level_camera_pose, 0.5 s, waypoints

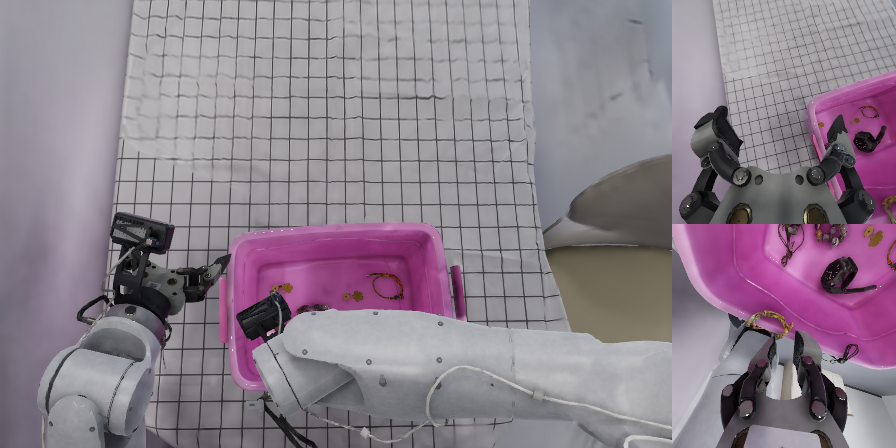R -6 794 -48, -2 99 -15, 86 9 51, 24. L -190 752 148, 18 60 78, 98 0 -22, 121. Camera 996, 4 97 23, 100 -4 0
R499699238498599485586509551024 L452688287518560578598500478121

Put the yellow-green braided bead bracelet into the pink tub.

R498701238498599485585509552025
